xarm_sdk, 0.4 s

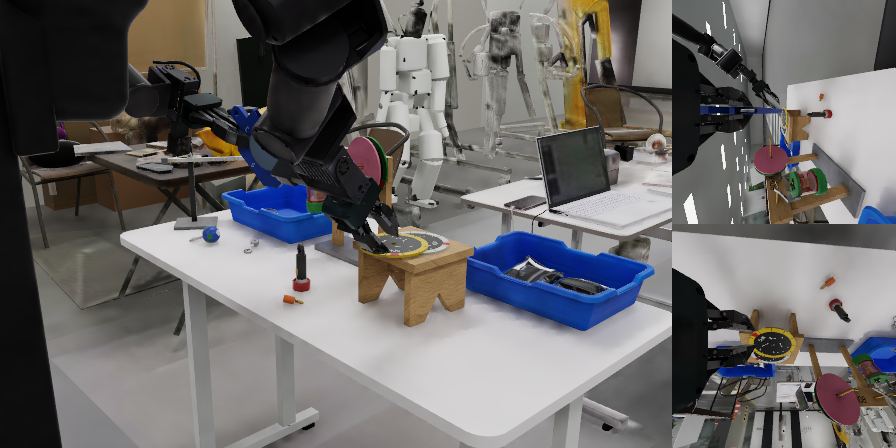R 363 -289 170, 72 13 -68, 68 2 73, 27. L 329 70 302, 19 -92 -35, 98 19 4, 12. Camera -436 -1059 540, 64 71 -30, 75 -67 -1
right.set_servo_cartesian([363.1, -288.6, 169.8, 133.0, -4.2, 96.4])
right.set_gripper_position(224)
left.set_servo_cartesian([328.7, 70.0, 302.5, 174.0, 69.6, 95.5])
left.set_gripper_position(99)

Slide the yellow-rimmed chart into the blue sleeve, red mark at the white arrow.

right.set_servo_cartesian([347.6, -283.6, 151.6, 116.4, -3.3, 100.4])
right.set_gripper_position(214)
left.set_servo_cartesian([328.9, 70.1, 302.5, 174.0, 69.7, 95.5])
left.set_gripper_position(0)
